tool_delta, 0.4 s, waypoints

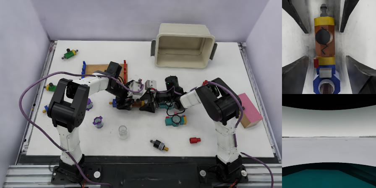R 12 932 519, -95 30 3, -4 -1 -100, 55. L -43 921 518, 68 73 -3, -3 0 -100, 63. Camera 954, 1 85 52, 100 -1 0

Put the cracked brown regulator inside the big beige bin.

R502502500500500500500
